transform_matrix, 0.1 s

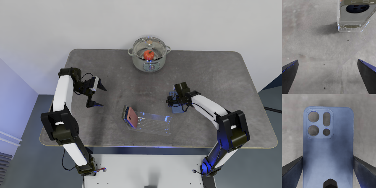R 378 -179 53, 38 5 -92, 7 -100 -3, 71. L 341 252 173, 1 -65 -76, -99 9 -10, 87. Camera -89 50 925, 52 0 -86, 0 -100 1
right matrix: 0.924 0.068 0.377 0.378 0.052 -0.997 0.053 -0.179 0.379 -0.029 -0.925 0.053; gripper: 0.071
left matrix: -0.133 -0.991 0.015 0.341 -0.755 0.091 -0.649 0.252 0.642 -0.098 -0.760 0.173; gripper: 0.087

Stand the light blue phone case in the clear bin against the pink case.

right matrix: 0.866 0.243 0.437 0.380 0.182 -0.967 0.178 -0.157 0.465 -0.074 -0.882 0.072; gripper: 0.031
left matrix: -0.132 -0.991 0.022 0.346 -0.753 0.086 -0.652 0.228 0.644 -0.103 -0.758 0.182; gripper: 0.088
